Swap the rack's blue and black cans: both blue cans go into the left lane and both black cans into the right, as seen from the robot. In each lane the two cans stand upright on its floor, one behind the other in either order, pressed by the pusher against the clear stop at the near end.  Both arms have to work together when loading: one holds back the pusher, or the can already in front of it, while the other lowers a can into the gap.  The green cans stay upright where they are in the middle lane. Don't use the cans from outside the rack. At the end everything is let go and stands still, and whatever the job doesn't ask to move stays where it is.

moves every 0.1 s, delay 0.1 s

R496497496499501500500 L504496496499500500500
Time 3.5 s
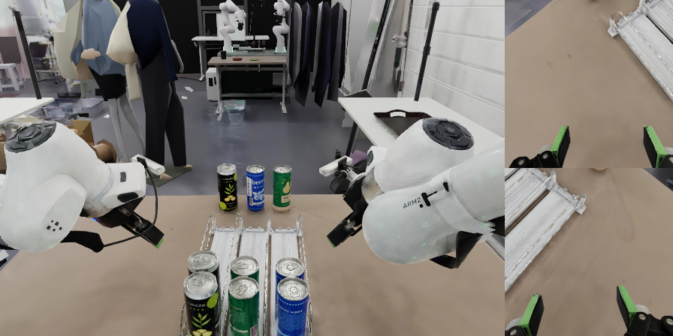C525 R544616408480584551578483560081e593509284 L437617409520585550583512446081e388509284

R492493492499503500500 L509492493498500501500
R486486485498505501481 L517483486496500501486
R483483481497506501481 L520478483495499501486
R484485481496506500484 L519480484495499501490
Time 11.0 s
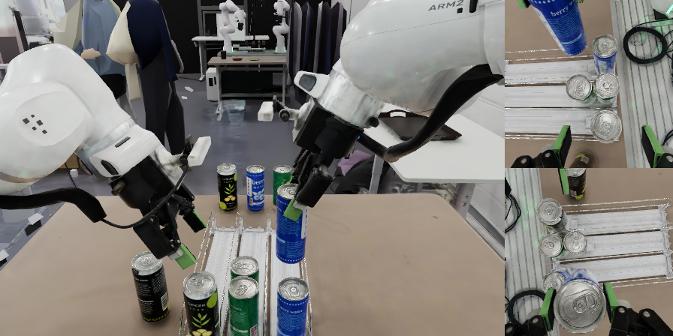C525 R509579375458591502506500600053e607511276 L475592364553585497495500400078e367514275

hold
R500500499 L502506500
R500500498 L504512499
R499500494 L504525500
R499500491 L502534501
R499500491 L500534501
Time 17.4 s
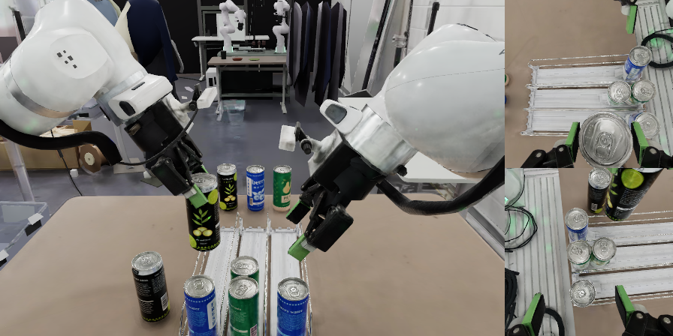C525 R508584361443582503505500600077e618516265 L476578384553585498495501400058e376511286

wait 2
R501507500 L500500499
R502514500 L499500498
R501525501 L499500494
R499530501 L499500490
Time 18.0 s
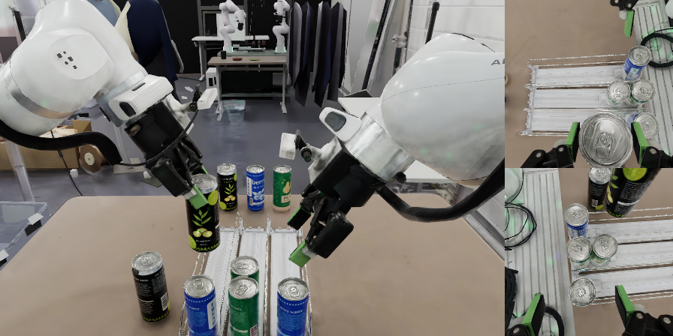C525 R509588361443582503505500600077e617515266 L476579384553585498495500400058e376511286

R498535500 L500500488
R499535500 L499500489
R500531500 L499500491
R499529500 L499500491
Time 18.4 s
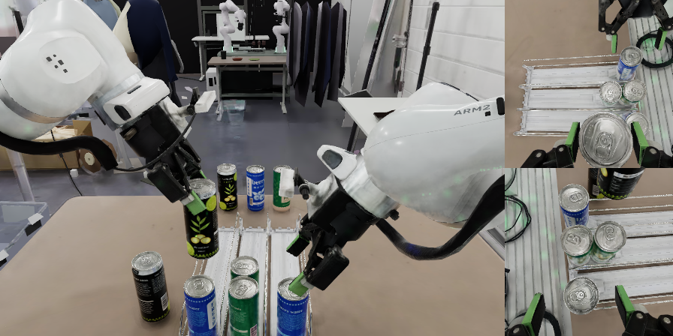C525 R509603361443582503505500600077e615513271 L476578379553585498495500400058e373511283

R498530500 L499500490
R499527500500500501485 L499500489
R499520501500500501485 L499500489
R499508500500500501460 L499500489
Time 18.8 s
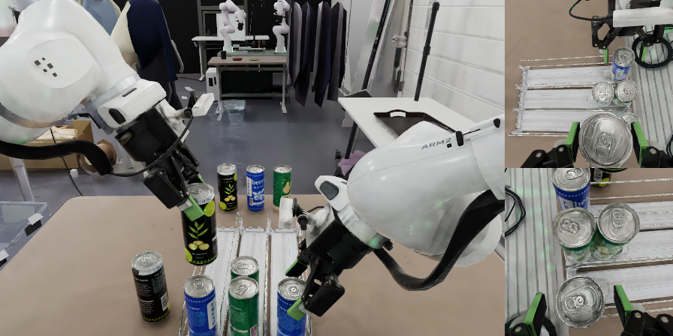C525 R509614361443582503505500600071e612512277 L476578375553585498495500400058e370512280

R500504500500500501460 L499500489
R500498502501500500460 L498500489
R500493504501500500460 L498500489
R501493518500500500460 L502501490
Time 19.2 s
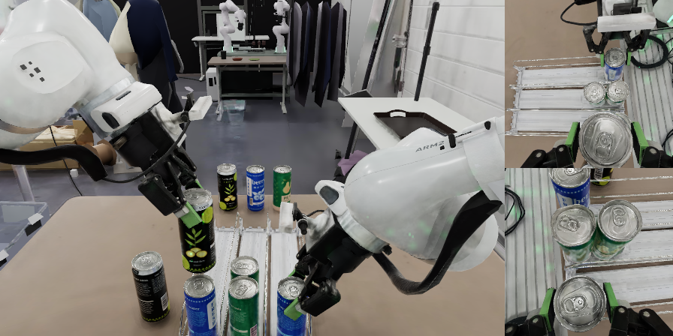C525 R509615361443582503505500600053e611511279 L475578370553585497495500400058e368513278

R501495530500500501460 L506500491
R502499540500500500460 L519500494
R501500539 L530500496
R501498534 L534500499
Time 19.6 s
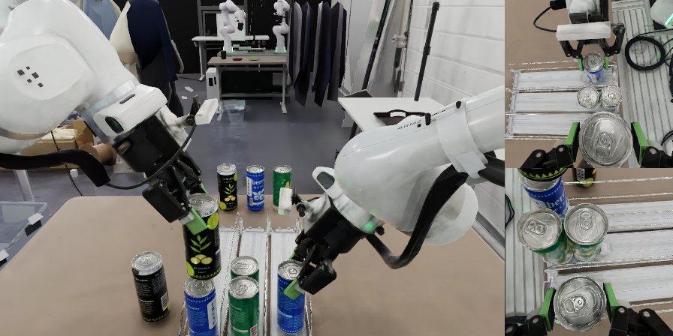C525 R509615372443582502505501600053e605510284 L480578366553585498495501400058e368513277

R501497534 L533500501
R501497537 L533498500
R501498540 L537499499
R500498529 L527501500
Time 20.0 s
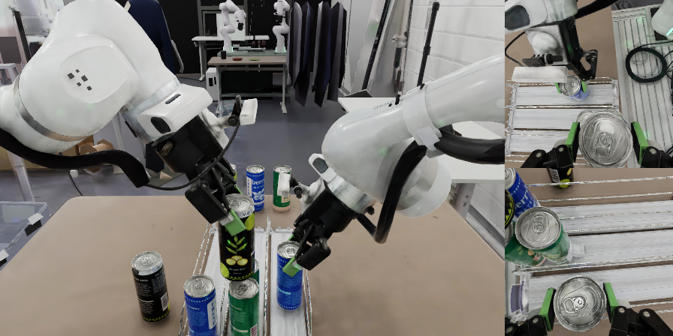C525 R510615386443582502505501600053e598509292 L494578365553585498495501400058e376511282

R500498527 L526500501
R501497531 L529499499
R502497536 L535499499
R501498527 L530509501
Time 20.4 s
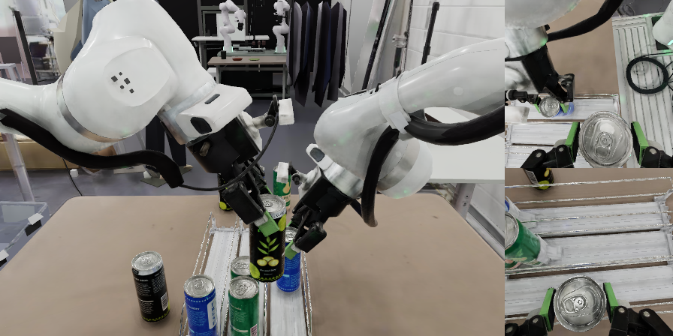C525 R511615398443582502505501600053e591510299 L506579365553585498495501400058e383510287

R500497516 L522515502
R500497508 L513526500
R500497505 L506533500
R500498503 L500533501
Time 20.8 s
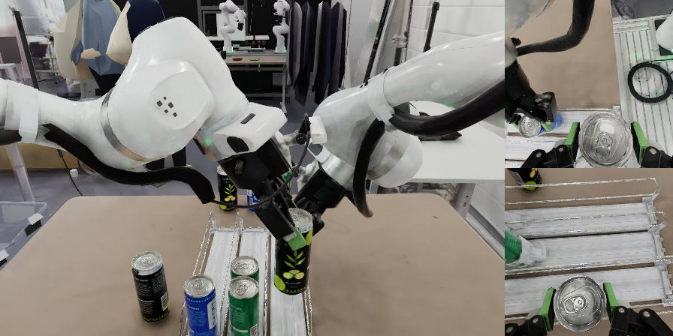C525 R511615403443582502505501600053e587511303 L514587365552585498495500400058e391510292

R500498502 L501531501
R500498502 L502532500
R500498502 L501533501
R499498501 L500532501
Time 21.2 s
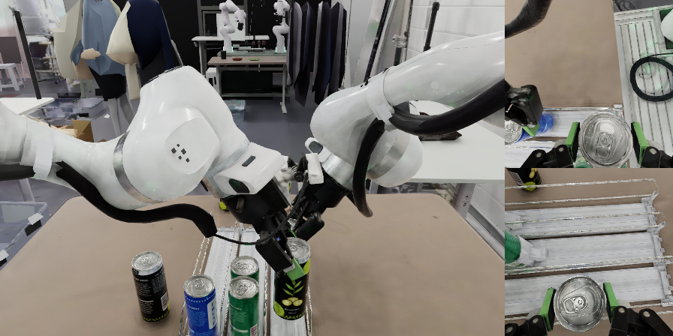C525 R511614404443582502505501600053e587511303 L514601365552585498495500400058e395510294

L501531501
L501535501
L501523502
L501508501
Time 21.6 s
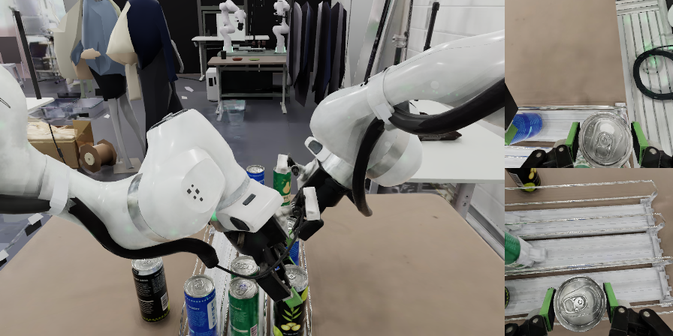C525 R511614404443582503505500600053e587511303 L514614365552585498495500400058e400511297

L500500500
L500500500
hold
hold
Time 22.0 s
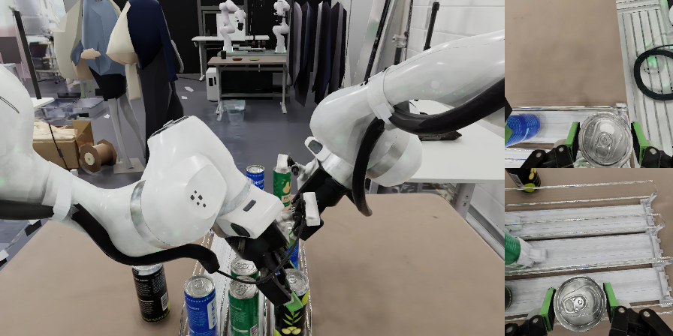C525 R510614404443582503505500600053e587511303 L514615364553585498495500400058e401511297

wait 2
R501501500 L500501501
L499502501
L499502501500500501514
L499501501500500501512
L498488501500500500512
L496478500499500500506
